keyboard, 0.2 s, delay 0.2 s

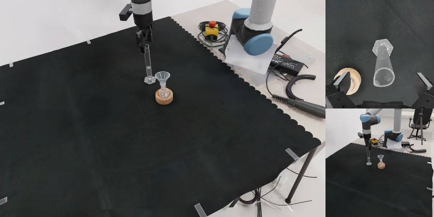R -94 518 812, 0 100 0, 25 0 97, 85. Camera 720, -3 76 65, 100 5 0

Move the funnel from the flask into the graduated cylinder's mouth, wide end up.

> d20 f15 s36 k2 x1
